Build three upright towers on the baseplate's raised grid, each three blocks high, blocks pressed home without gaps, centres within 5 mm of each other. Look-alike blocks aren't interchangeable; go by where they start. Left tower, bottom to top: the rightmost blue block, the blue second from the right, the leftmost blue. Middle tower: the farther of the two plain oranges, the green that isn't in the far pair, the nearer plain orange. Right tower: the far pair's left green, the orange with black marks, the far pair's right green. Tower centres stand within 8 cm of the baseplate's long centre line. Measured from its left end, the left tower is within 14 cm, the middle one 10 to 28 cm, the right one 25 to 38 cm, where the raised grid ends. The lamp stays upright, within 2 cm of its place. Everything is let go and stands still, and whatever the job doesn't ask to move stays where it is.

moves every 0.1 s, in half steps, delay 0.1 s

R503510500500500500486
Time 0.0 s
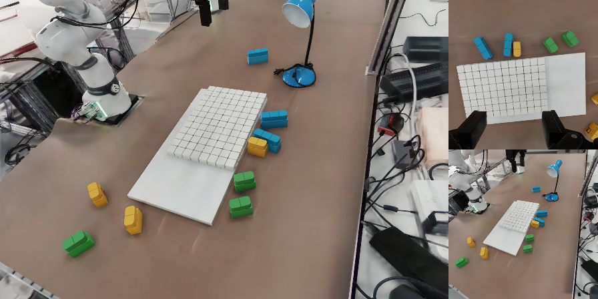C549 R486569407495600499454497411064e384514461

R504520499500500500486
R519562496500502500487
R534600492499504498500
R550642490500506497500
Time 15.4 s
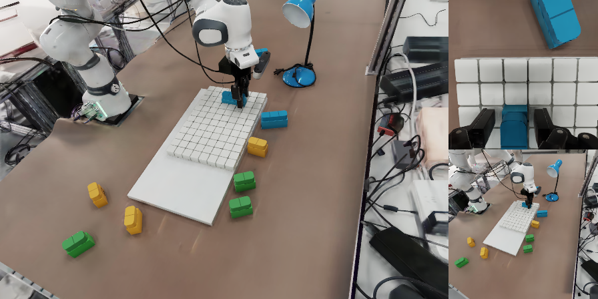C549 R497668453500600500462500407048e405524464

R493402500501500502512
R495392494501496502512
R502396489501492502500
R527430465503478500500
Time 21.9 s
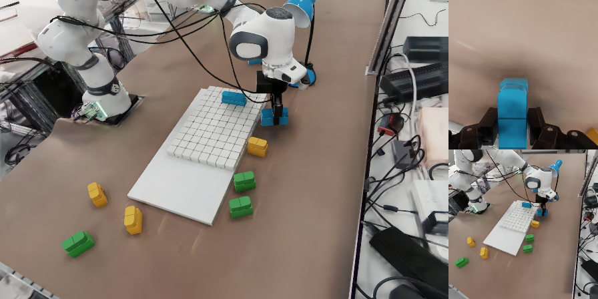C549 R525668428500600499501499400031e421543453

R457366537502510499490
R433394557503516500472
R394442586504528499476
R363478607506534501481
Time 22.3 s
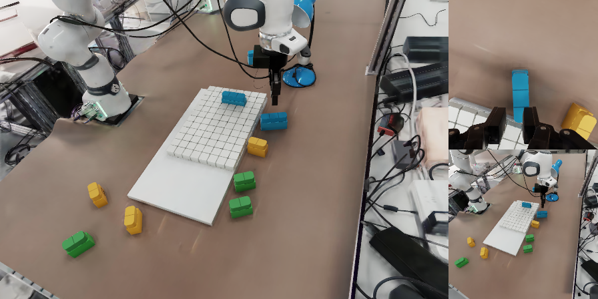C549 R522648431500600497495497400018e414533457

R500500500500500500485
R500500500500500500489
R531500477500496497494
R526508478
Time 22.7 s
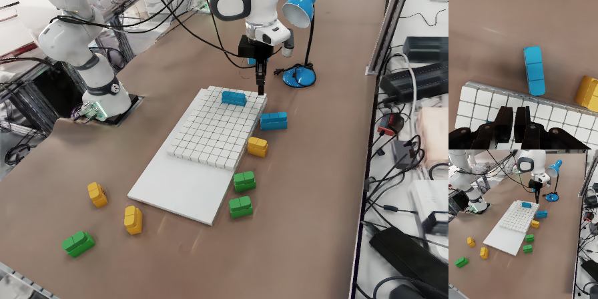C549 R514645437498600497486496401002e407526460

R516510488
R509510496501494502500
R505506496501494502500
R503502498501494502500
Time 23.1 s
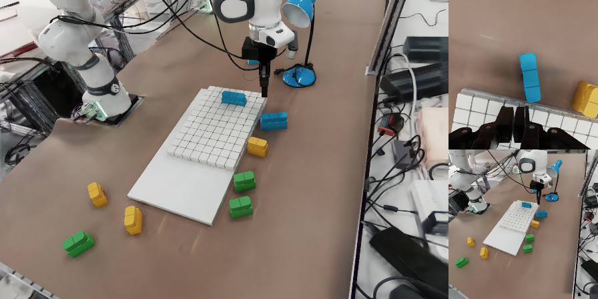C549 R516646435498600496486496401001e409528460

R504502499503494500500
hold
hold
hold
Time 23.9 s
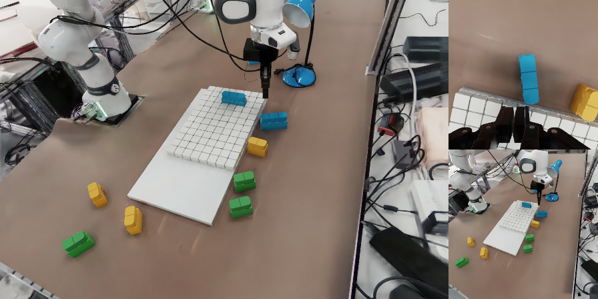C549 R517647434498600497489496401001e410529459

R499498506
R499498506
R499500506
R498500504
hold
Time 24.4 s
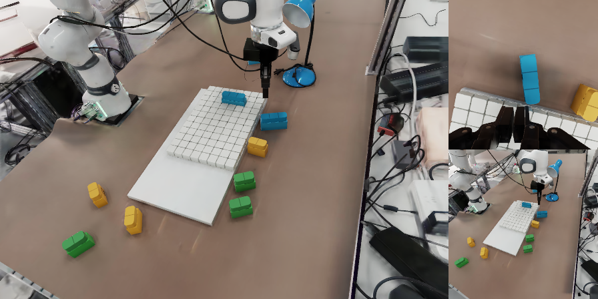C549 R517647435498600497489497401001e410529459

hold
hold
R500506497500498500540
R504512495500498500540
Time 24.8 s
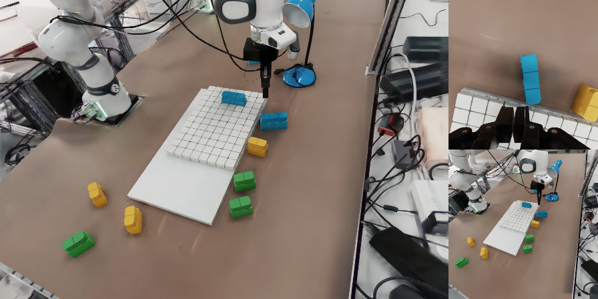C549 R517647435498600498488497401002e410529459

R518542481502492499540
R533572468503486498540
R551596455503482498540
R563610448505482496531
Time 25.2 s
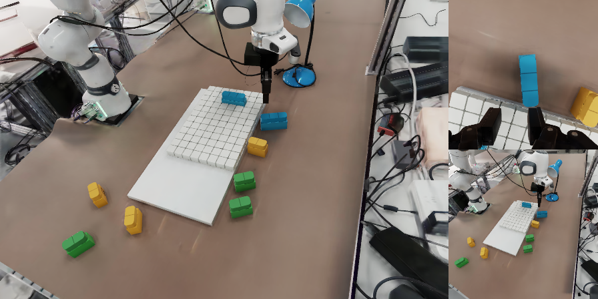C549 R518653432498600499495499400041e413533457

R559590459504486495522
R550564470502490496512
R536532485501494494500
R529508496
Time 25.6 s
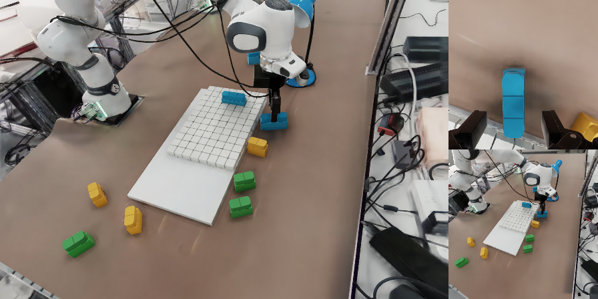C549 R522664427497600501500501400063e419541452

R520498500
R516496501
R512500499
R509500498
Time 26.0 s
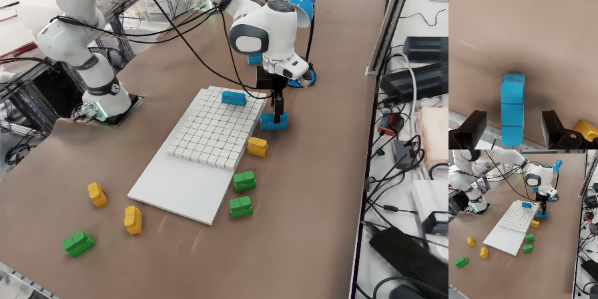C549 R524665426498600501501501400063e420542452

R509502498
R506502501
R503502500
hold
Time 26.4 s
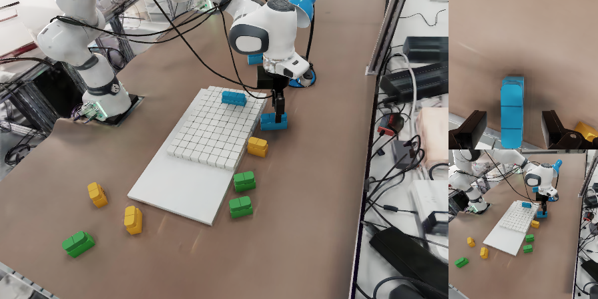C549 R525664426500600501501501400063e420542452

hold
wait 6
R494512505
R488524507
R486540508
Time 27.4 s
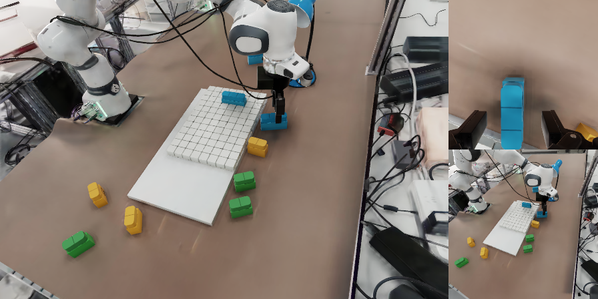C549 R525665426500600501501501400063e421543452

R486552508
R488552504
R491546502
R492530499
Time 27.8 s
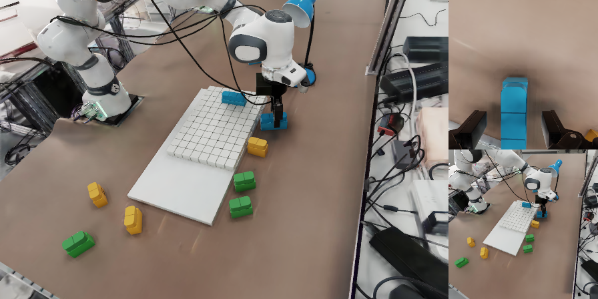C549 R524672428500600501502501400063e422544451

R493516498
R495504496497500502482
R495498496497500502482
R495498496497500502483
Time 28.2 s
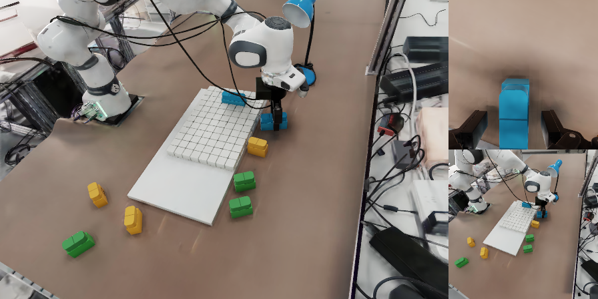C549 R524676428500600502502502400056e423546451

R494498495497500502495
R494498495
R495498494
R495498494
R495498496
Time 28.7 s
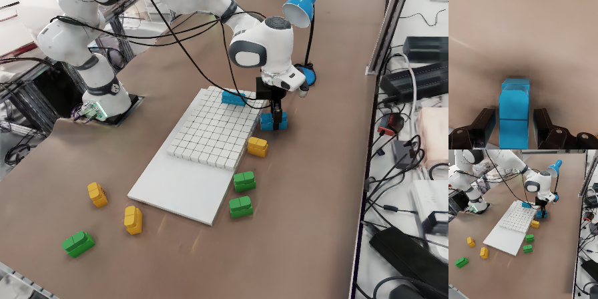C549 R524676428500600501502501400045e423546451

R496496498
R496496498
R497496500
R497494500500502500460
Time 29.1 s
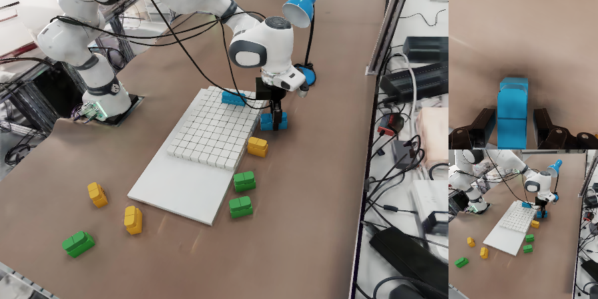C549 R524676428499600500503500400045e423546451

R498494501500502500460
R500494500500502500460
R498496501500502500469
R498486501500500500469
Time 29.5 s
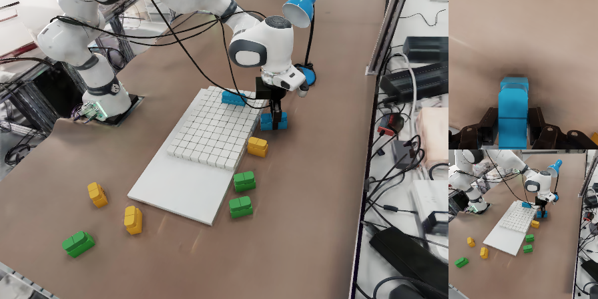C549 R524675427499600500502500400031e423546451

R498476501500500500469
R498438501
R498402501
R495372506
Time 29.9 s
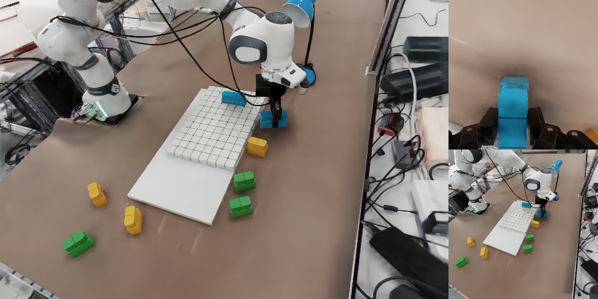C549 R523671427499600500502500400031e421544452

R491356512502502499490
R466380535502510499490
R443410557503518498490
R406456588504528499490
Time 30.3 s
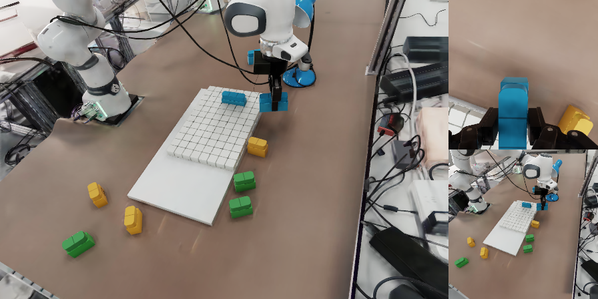C549 R522650427499600498499498400031e414534455

R374488609506534498490
R358502621506538498490
R350504624506540495490
R363506611505536494490
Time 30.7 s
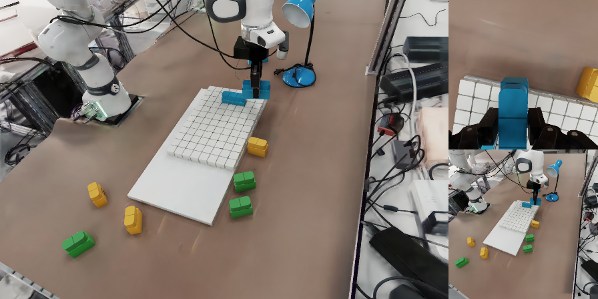C549 R507647440496600498482497402031e403524461

R378506598505532494490
R415514570504522492490
R447522547504516492490
R476524528505510494490
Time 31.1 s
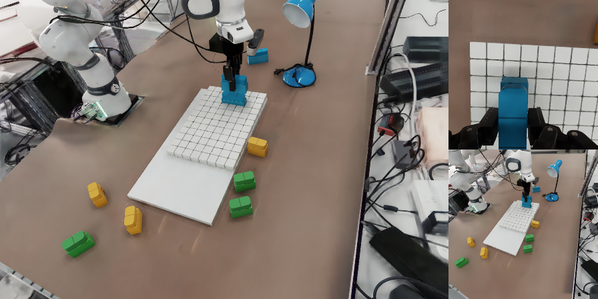C549 R490648453496600498468497405031e391516467

R493524518505506494490
R505518514505504494490
R510516513505502494490
R511512512505502494490
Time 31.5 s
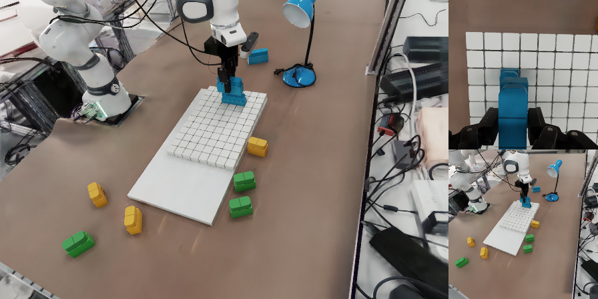C549 R486651454496600498465497406031e389515468

R511512512505502494490
R511510512505502494490
R511510512506502495490
R511510512506502495490
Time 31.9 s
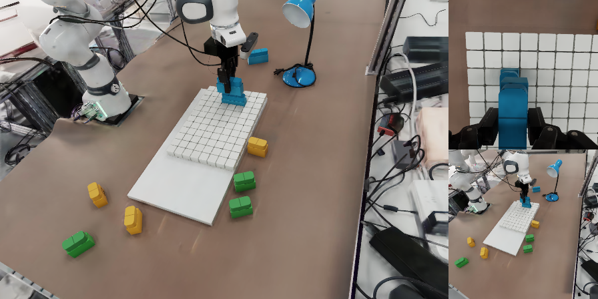C549 R486651454497600498465497406031e389515468

R513508510506502495490
R510508510505500496490
R508508507
R505506504
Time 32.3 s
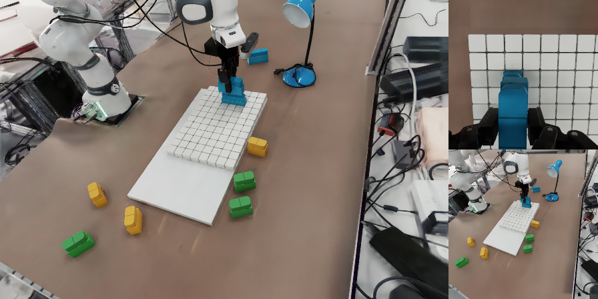C549 R487652455498600499463499407031e390516468

R503504500
hold
hold
R500498497
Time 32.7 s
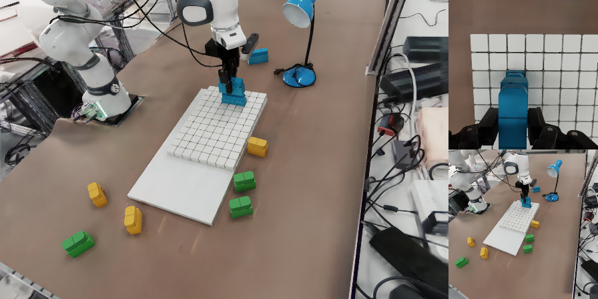C549 R488653456499600500464500407031e390516468

hold
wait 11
R503506500499496498490
R502514503497494500490
R502516503497494500490
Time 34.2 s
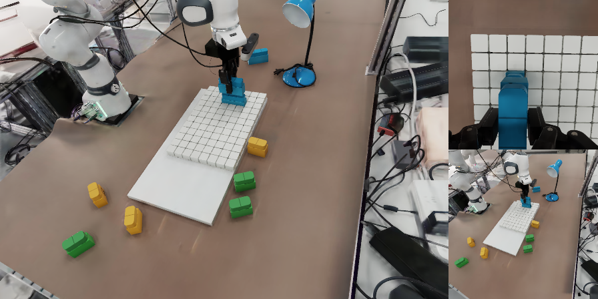C549 R488652456499600500465500406031e391516468

R500520503
R500522500
R499520498
R498516497
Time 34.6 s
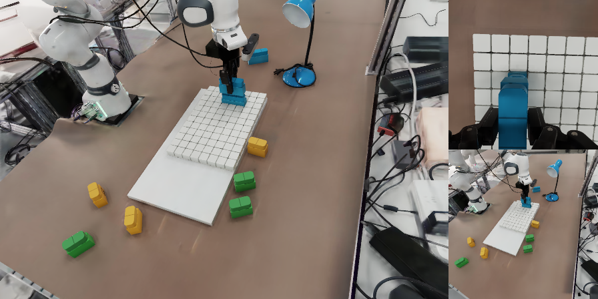C549 R488654456499600500466500406031e391516467

R498512497
R498510497
R498510497
R498510497
R498510497
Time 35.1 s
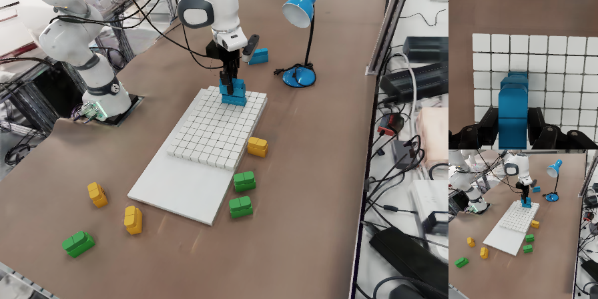C549 R488654457499600500466500406031e392516467

R498508497
R496504498
hold
R497504500
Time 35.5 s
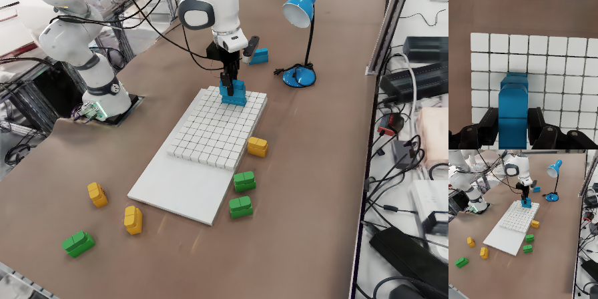C549 R488656456499600499468499405031e392517467

R498510501
R498516501
R498520501
R500522500
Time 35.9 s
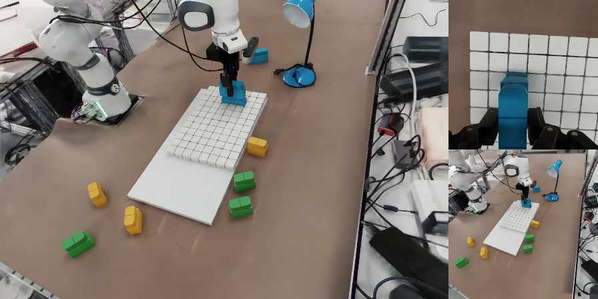C549 R488657456499600499468499405031e393517467

R497524500
R496528498
R498526497
R499522496
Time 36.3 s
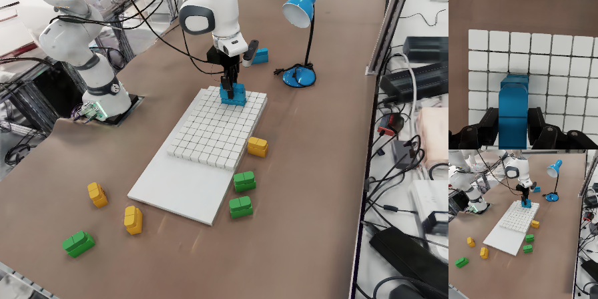C549 R488660457499600499469499405031e395518467

R499520496
R499522496
R499528496
R499528496
R499528496
R499528496
R499528496
R499528496
R499528496
R499528496
R499528496
R499512496500504500520
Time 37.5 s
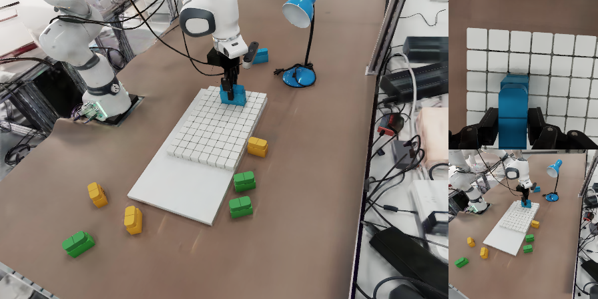C549 R488661457499600499469499405031e395518466

R498498497500504500520
R498484497500504500520
R498472497500504500514
R498430497500504500516
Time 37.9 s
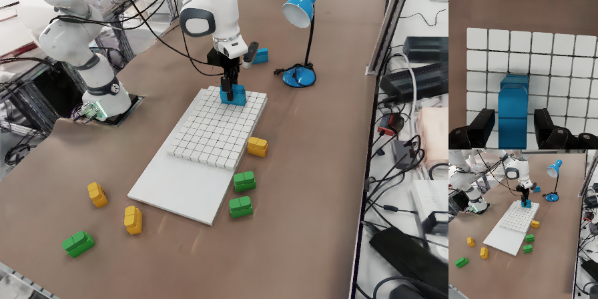C549 R488661457499600499469499405049e395518466

R498390497500504500512
R498382504501504502511
R498388514
R508424551504498502500
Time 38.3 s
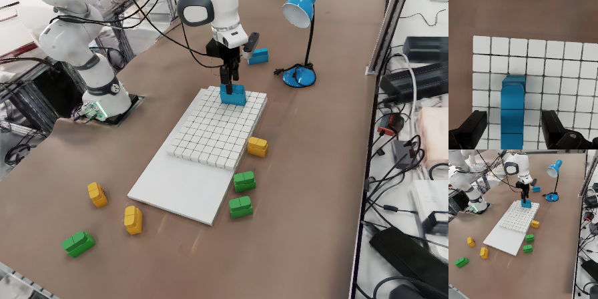C549 R489651455500600497469498405063e390516468

R520458587505492504500
R537482630505486504500
R550490657506484505500
R561494669506484505500
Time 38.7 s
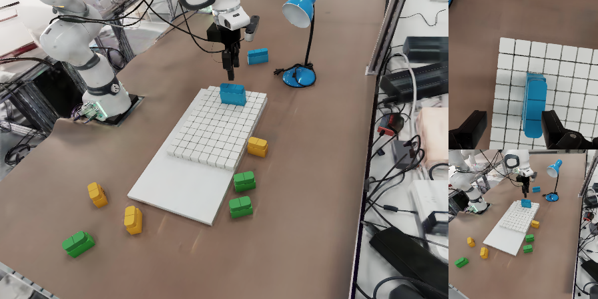C549 R492644467501600497476497403063e387514471

R566498670505482506500
R571500666504482505500
R575500661502482506500
R575504658502482506500
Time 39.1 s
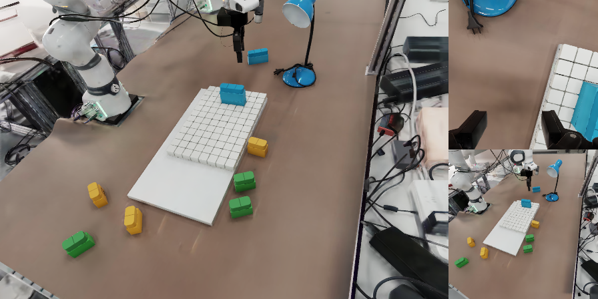C549 R500643494502600499489500401063e394517475

R576508660502482506500
R576538660501482504500
R576568660499482506500
R570596645499484506500
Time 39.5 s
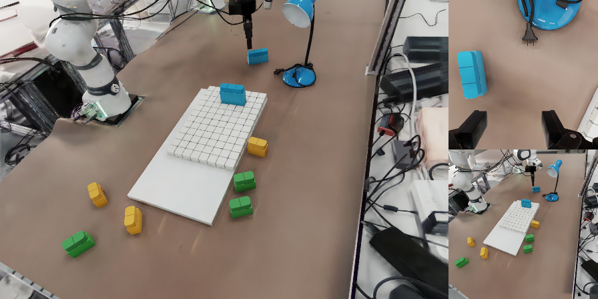C549 R509645518502600500502500400063e406525480

R565614628500486507500
R553594588500492507500
R543566555
R534528522
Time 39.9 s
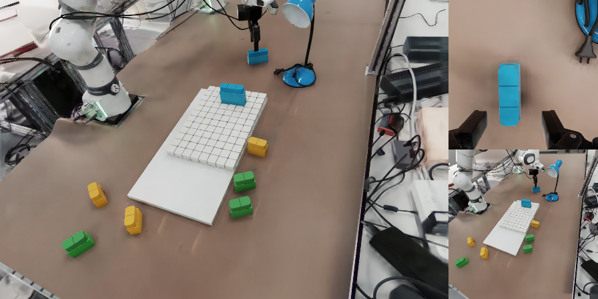C549 R515661537500600501512501401063e419537487

R524500505
R516486498
R508484497
R505488496
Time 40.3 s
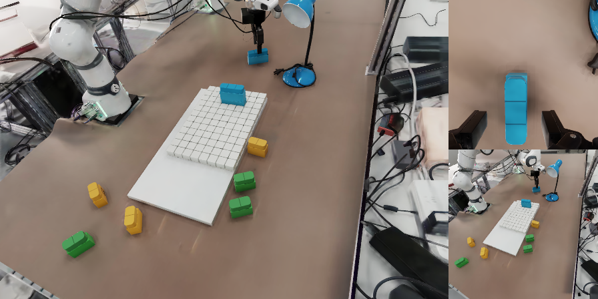C549 R518664540500600502512502401063e423542488

R502490496497504502500
R502492496
R502496499
hold
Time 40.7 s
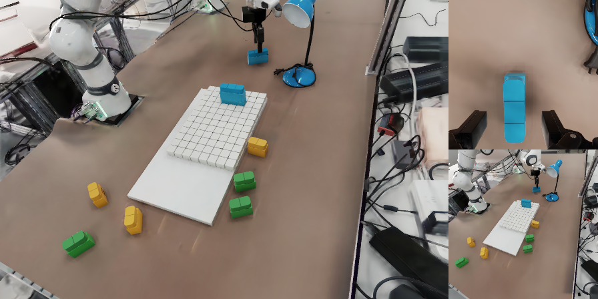C549 R519663539500600501511501401063e423542488

hold
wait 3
R500516500
R498530501
R498548504
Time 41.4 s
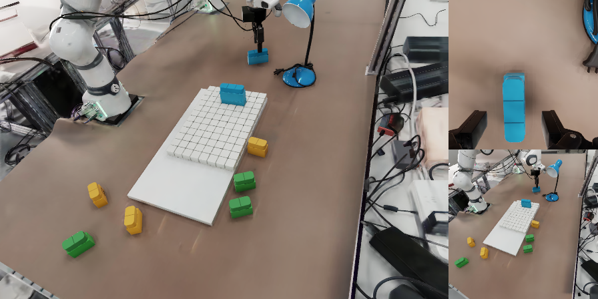C549 R519663539499600500510500401063e423542488

R499562506
R503562508
R505556506
R506538505
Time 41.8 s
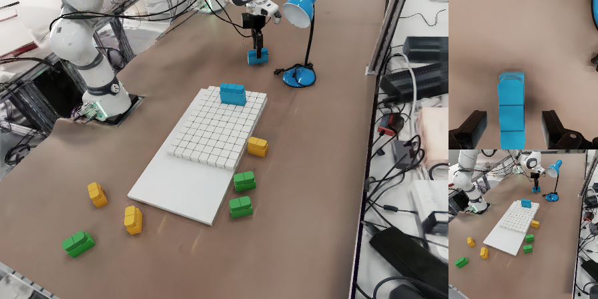C549 R517671539498600499510499401063e425545489

R509522506
R509508506502500496482
R509502506502500496482
R509500506502500496483
